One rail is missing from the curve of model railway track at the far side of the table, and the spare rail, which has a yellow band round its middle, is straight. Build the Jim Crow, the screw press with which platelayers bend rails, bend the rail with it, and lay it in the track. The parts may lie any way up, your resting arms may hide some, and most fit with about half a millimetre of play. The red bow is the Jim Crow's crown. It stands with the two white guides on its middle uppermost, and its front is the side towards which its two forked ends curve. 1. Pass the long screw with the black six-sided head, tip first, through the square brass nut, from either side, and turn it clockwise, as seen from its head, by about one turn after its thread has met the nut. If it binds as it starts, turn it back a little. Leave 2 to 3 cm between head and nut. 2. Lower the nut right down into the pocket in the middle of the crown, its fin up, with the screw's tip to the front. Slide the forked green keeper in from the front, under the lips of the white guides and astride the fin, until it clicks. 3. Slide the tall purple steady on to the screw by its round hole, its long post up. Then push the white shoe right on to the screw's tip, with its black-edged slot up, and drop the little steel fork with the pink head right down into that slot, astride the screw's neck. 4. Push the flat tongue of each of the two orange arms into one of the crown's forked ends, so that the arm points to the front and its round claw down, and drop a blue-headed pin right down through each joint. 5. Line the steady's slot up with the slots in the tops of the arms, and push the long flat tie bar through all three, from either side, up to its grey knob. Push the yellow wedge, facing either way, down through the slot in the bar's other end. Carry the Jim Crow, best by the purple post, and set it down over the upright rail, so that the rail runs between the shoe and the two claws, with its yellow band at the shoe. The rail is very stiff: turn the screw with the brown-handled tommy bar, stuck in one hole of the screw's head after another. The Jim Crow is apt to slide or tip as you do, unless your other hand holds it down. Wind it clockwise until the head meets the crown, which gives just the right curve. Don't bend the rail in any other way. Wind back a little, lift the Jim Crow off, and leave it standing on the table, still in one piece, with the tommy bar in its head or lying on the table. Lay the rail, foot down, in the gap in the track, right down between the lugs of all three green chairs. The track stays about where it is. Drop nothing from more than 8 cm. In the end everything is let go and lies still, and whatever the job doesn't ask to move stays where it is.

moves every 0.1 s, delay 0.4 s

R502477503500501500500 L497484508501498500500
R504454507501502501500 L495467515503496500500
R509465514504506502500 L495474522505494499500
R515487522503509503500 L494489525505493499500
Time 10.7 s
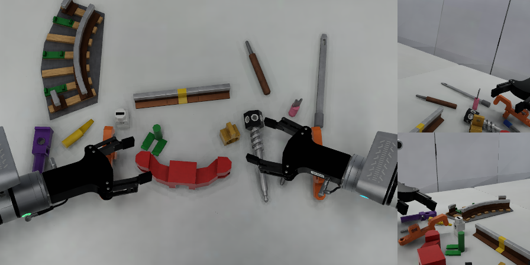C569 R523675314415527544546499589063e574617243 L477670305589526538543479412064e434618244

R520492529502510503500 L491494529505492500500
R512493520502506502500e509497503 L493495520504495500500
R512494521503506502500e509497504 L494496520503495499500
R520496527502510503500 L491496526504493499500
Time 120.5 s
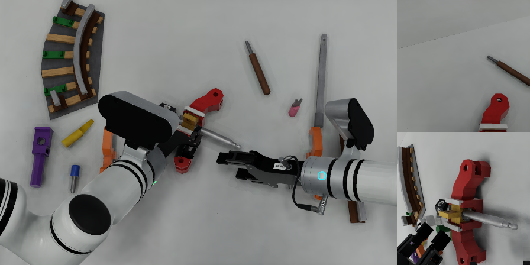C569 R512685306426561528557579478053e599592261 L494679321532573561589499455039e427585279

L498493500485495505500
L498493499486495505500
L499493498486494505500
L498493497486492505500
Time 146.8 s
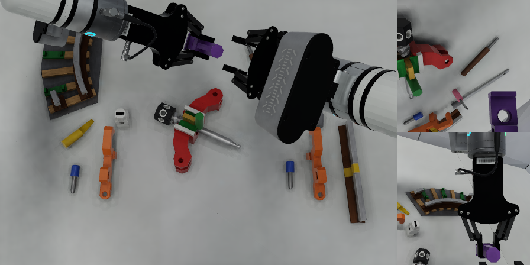C569 R510632329446561558530450581032e585538278 L504644339578562508531450581018e437564288

R495504504 Le502505500
R496503504 Le501505500
R496504504 Le501505500
R495504504 Le502505500
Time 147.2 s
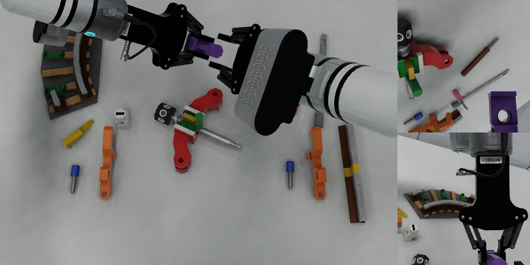C569 R506636332446561558530450581032e581541281 L504644339578562508531450581018e437564288

R495504504 Le502505500
R497503503 Le501505500
R498501501500500500468 Le501505500
R499500500500500500468 Le502505500
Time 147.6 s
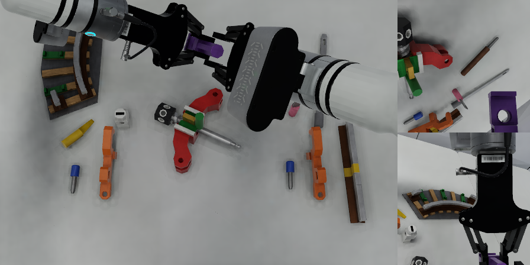C569 R504637334446561558530450581032e580543282 L504644339578562508531450581018e437564287

R500500501501500500481 Le502505500
R500500501500500500483 Le501505500
R500500501500500500483 Le501505500
R500500500500500500483 Le501505500
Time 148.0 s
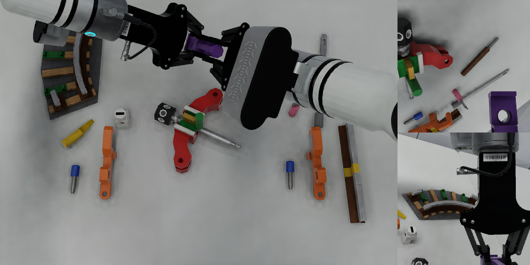C569 R503638334446561558530450581020e579544282 L504644339578562508531450581018e437564287

Le502505500
Le502505500
Le501505500
Le501505500
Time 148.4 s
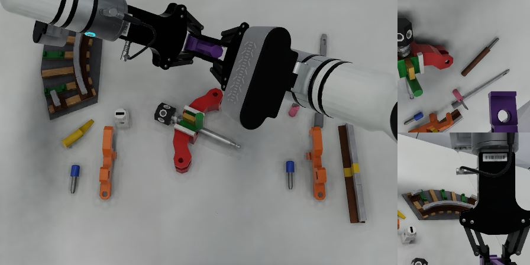C569 R503638334446561558530450581018e579544282 L504645339578562508531450581018e437564288

Le501505500
Le502505500
L500500500500500499523e500505499
L500500500500500499523e500505499
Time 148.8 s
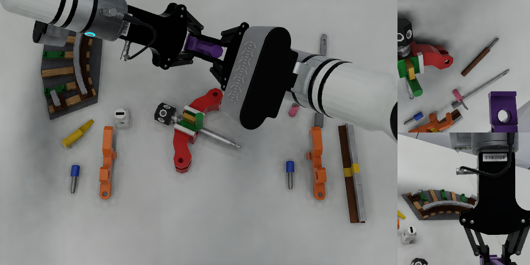C569 R503638334446561558530450581018e579544282 L504644339578562508531450581018e437564288

L500501500499500500518
hold
hold
hold
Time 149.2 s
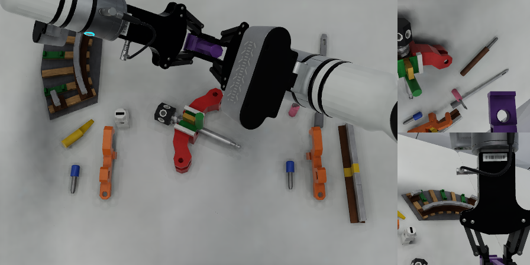C569 R503638334446561558530450581018e579544282 L504644339578561509531450581020e437564287

hold
L496497500
L492494500
R503494496495499500490 L481486499
